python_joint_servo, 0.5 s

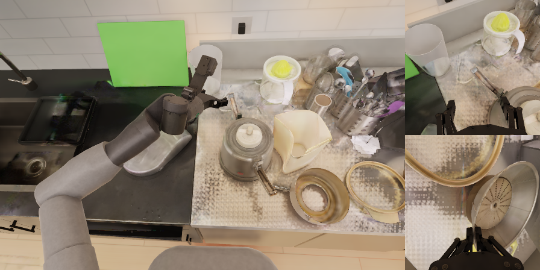R joints 73 96 -103 -68 3 -18 26, 363 -697 80, 56 -11 -82, 81 -14 57, 4. L joints -81 33 71 -91 -110 44 45, 606 37 296, 72 -34 -60, -42 -91 0, 72. Camera 99 3 911, 50 9 -86, 5 -100 -7
right.servo_j([1.270, 1.676, -1.805, -1.179, 0.059, -0.321, 0.447])
right.gripper.move(0.004)
left.servo_j([-1.420, 0.571, 1.232, -1.596, -1.920, 0.766, 0.794])
left.gripper.move(0.072)

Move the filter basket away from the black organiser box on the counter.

right.servo_j([1.281, 1.696, -1.793, -1.209, 0.057, -0.311, 0.449])
right.gripper.move(0.000)
